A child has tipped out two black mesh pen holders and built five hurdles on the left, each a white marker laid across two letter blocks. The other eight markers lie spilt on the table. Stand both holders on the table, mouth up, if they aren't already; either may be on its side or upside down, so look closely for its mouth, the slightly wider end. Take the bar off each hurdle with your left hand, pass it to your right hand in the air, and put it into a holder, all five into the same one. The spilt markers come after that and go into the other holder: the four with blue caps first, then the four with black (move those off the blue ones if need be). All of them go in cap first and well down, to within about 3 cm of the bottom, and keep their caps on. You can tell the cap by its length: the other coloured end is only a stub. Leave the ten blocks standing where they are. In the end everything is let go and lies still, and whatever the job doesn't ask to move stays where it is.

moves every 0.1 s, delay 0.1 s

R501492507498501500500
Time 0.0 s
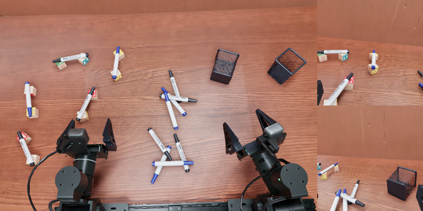C570 R551672305460501591591512540100 L447677303501511599600490500100

R501485514495503500500
R502486525489505500500
R504482532487507500500
R505488540482509500500
R505491544480510500500
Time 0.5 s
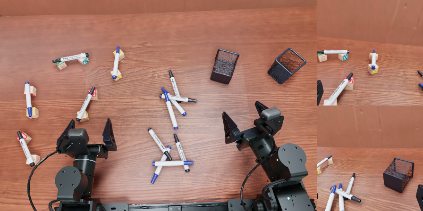C570 R551673315465522591593517532100 L447677303501511599600490500100

R505494550477512500500
R506496554475513500500
R506495556475514500500
R506495557476514500500
R506494556478513500500
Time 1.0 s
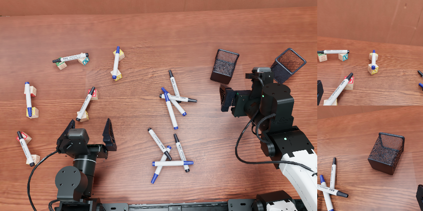C570 R553680336480567571597522507100 L447677303501511599600490500100

R505496557478513499500
R505499555478513499500
R506501555479513499500
R506501551481512499500
R507502548483512499500
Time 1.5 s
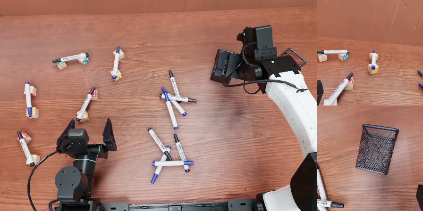C570 R552684353490590543598517488100 L447677303501511599600490500100

R507503542487511499500
R507504538489510499500
R507505532489509499500
R507507532490508499500
R506515528491507499500
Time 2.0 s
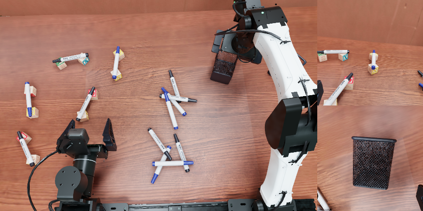C570 R553688365496598518596509474100 L447677303501511599600490500100

R506523524491506498500
R505531514491504498500
R505535509493503498500
R506525503495503498500
R506513502497502498500
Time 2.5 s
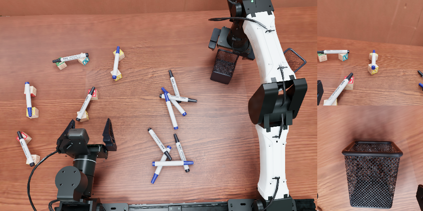C570 R553699368498600505595504470100 L447677303501511599600490500100

R506505503
R505503505
R506503504
R505503504
R506504504
R506504504
R506504504
R506504504
R506504504
R506504504
R506504504
R505503504
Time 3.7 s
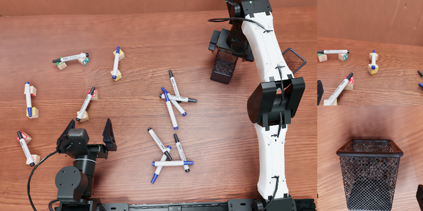C570 R553699368498600505595503469100 L447677303501511599600490500100

R504502504
R503502503
R503502503
R503503502
R503503502
R503503502
R503503502
R503503502
R503503502
R503503502
R503503502
R503503502
R503503502
R504513503499502499495 L491492499497499499495
R504524504499503499495 L483485498493497498495
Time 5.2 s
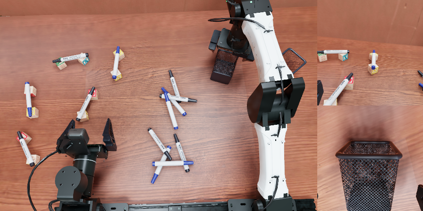C570 R554699368498600505595503469098 L446679303500513599599490501098

R504537504497503499494 L473482497487497497494
R504545498493503498494 L470477497485499497494
R504541498493502498494 L465485498479500496494
R503538497493501498494 L464490499475502495494
R503526498495501499494 L458491500473502496494
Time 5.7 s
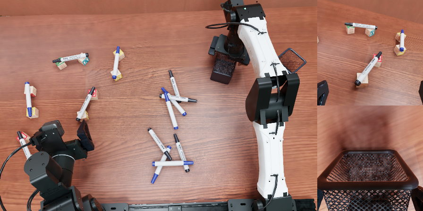C570 R554714369500600500594500467086 L426682298489555583595482525086

R502514499498501499494 L452491502473502497494
R502506501500501500494 L444494502471500499494
R502503501500501500494 L437497501469498500494
R502503499499501499494 L431504499466496501494
R502503500500501499494 L425506496464494502494
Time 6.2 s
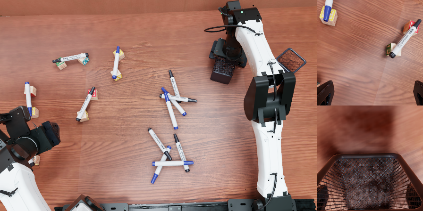C570 R554716369500600499594500466075 L404686296499590544590482539075

R502503500500500500494 L427513494464493502494
R502503499499500499494 L429517493465492502494
R502503499499500499495 L444522493473494504494
R502503500500500500495 L456525495480495505494
R502503500500500500507 L478526492487497503494
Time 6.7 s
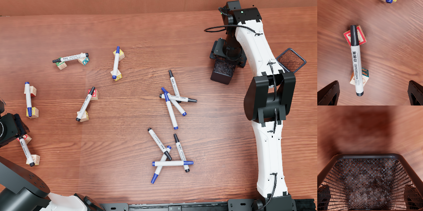C570 R554716369500600499594500466074 L384698293502600504587496549064

R502503499 L490527492492498501494
R502487500505500499500 L496517493496498501495
R502472502510500499500 L499511494497498500500
R502464502518500496500 L498506496
R502457503525501493500 L497505498
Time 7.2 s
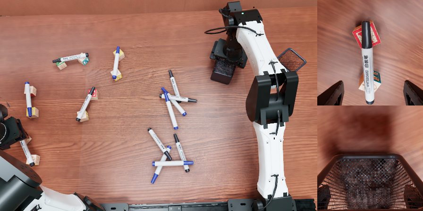C570 R555714371501599510594503466074 L384702292502600500587499549058

R502456501532501489500 L497505498
R500459499536501485500 L497505498
R498465495537501483500 L497505497
R500471493536503481500 L497505498
R505474492535504481500 L497504498
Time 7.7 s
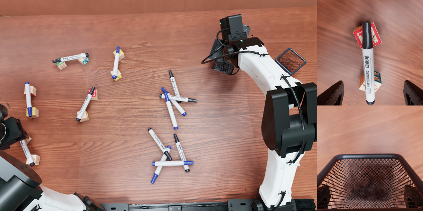C570 R553705374512581557595508469074 L384702292501600500587499549058

R508473493535505480500 L497504498
R508480492533504479500 L497504498
R507487492531504478500 L497504498
R506493491527505478500 L497504498
R505503492523505478500 L498503498
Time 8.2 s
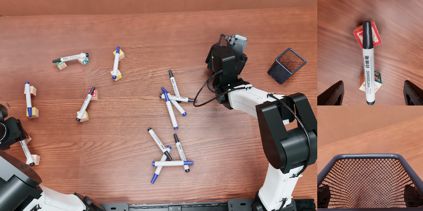C570 R553695376525533591595512469074 L383703292502600500587499550058

R504519491516505479500 L499502499
R503525492511504481500
R501526494505503485500
R499526495502502488500
R497521497500501492500
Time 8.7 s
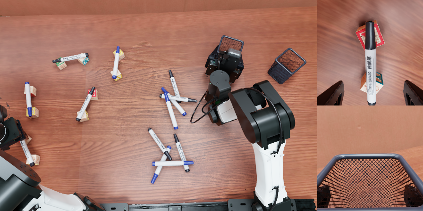C570 R556705375534507594594502466074 L383703292501600499586499551058

R496516499500500495500
R494505501
R494499501
R494499501
R494499501
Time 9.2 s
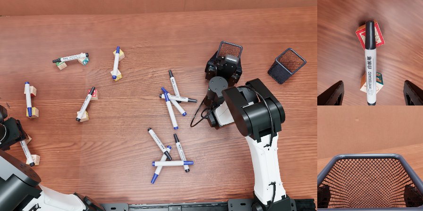C570 R556708375534506594594500466074 L383703292501600499586499551058

R494499501
R494499501
R494499500
R494499500
R495499500
R495499501
R496499501
R496499501
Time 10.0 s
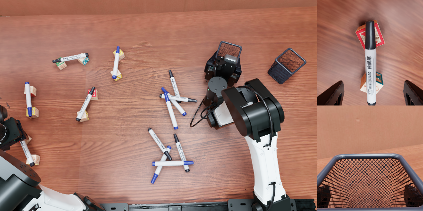C570 R555708375534506594594499466074 L383703292501600499586499551058

R497499500
R497499500
R497499500
R497499500
R497499500
R498499500
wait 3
R500499501500500500526 L499506499500499500495
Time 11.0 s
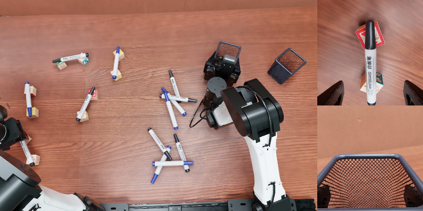C570 R555708375534505594594499466080 L383703292501600499586499551057

R500499501500500500526 L499511498500498500495
R500499501500500500514 L499518497499498499491
R500500500 L500521496498498499491
R499489500501500501500 L500522497499498499491
R498479499503500501500 L501521497499499499491
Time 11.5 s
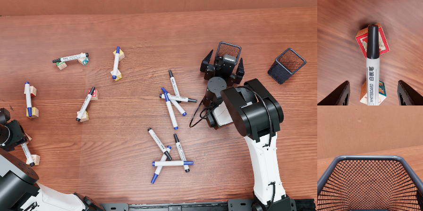C570 R555707375534505594594499466100 L383711291501600499585499552044

R498476498 L500518498499499499491
R498473496503500501500 L500515498499499499491
R499470494 L500509498500499500491
R500472492 L500503498500500500491
R500471491 L500500499500500500491
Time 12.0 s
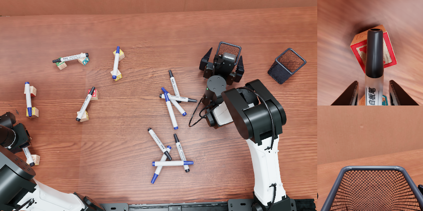C570 R553702374533504594594500467100 L383717291502600498585499553026

R500470490501500501500 L499498500500500500491
R499469489501499502500 L499498500500500500491
R499469488502498502500 L499498500500500500491
R496469487502495503500 L499498500500500500493
R492471486501492503500 L499498500500500500494
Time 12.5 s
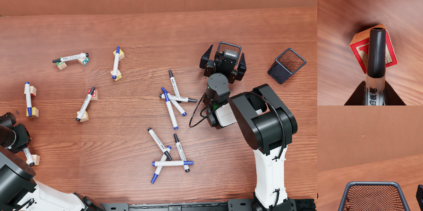C570 R552693371531505595595499469100 L383717291502600498585499553014

R489470486502489504500 L499498500500500500495
R486469486503487505500 L498498501501500501495
R483471485502484506500 L493481505503500503506
R480473483502481507500 L489463509505500506500
R476473482503478508500 L492448511506499506500
